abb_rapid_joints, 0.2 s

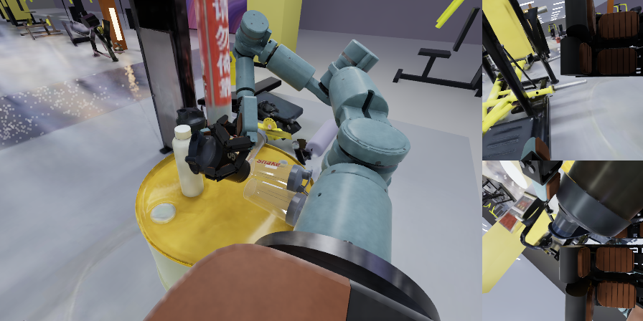R joints 6 17 24 -83 -30 -122 6, 319 -419 221, 83 55 -4, 55 -80 23, 86, tips -68 -59 116, -100 -164 117, -73 -170 114, -14 -82 62, 5 -92 52. L joints -81 -74 -125 78 -78 -108 -1, 361 368 -179, 83 32 -46, 31 -95 -9, 147, tips -81 47 121, -118 210 87, -92 222 82, -12 82 61, 8 92 53. Torso joints 82. Base. Head -61 38. Camera 25 -52 532, 38 -70 -60, -88 -47 0
T_ROB_R: MoveAbsJ [6.0,16.9,24.1,-82.9,-29.6,-122.2,5.9], vmax, fine, tool0;
T_ROB_R: g_MoveTo 86.1;
T_ROB_R: Set_thumb [-68.2,-59.5,115.8];
T_ROB_R: Set_index [-100.4,-163.5,116.5];
T_ROB_R: Set_middle [-73.5,-170.1,114.5];
T_ROB_R: Set_ring [-14.1,-81.5,61.7];
T_ROB_R: Set_little [5.4,-91.5,51.7];
T_ROB_L: MoveAbsJ [-80.7,-73.5,-124.9,77.8,-78.1,-107.8,-0.9], vmax, fine, tool0;
T_ROB_L: g_MoveTo 146.7;
T_ROB_L: Set_thumb [-80.9,46.9,120.8];
T_ROB_L: Set_index [-118.1,210.3,86.7];
T_ROB_L: Set_middle [-92.3,222.2,82.0];
T_ROB_L: Set_ring [-12.1,82.4,60.8];
T_ROB_L: Set_little [8.3,91.7,52.9];
Set_torso [82.0];
Set_base [0.0,0.0,0.0];
Set_head [-61.4,37.5];

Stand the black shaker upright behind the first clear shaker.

T_ROB_R: MoveAbsJ [4.2,16.4,24.1,-83.6,-28.9,-120.1,3.0], vmax, fine, tool0;
T_ROB_R: g_MoveTo 37.0;
T_ROB_R: Set_thumb [-68.5,-59.5,115.9];
T_ROB_R: Set_index [-100.7,-164.0,116.4];
T_ROB_R: Set_middle [-73.7,-170.4,114.4];
T_ROB_R: Set_ring [-14.1,-81.5,61.6];
T_ROB_R: Set_little [5.4,-91.6,51.8];
T_ROB_L: Set_ring [-12.2,82.5,61.0];
